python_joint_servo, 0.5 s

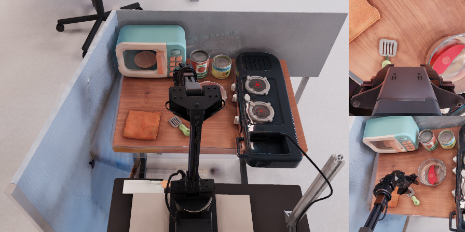R joints 4 8 27 -2 50 -44, 299 10 75, 9 -5 -100, 74 -66 9, 40. Camera -366 38 889, 61 1 -79, 1 -100 0
arm.servo_j([0.071, 0.132, 0.465, -0.041, 0.874, -0.775])
arm.gripper.move(0.040)

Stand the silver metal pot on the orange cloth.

arm.servo_j([-0.040, 0.187, 0.419, -0.070, 0.837, -0.920])
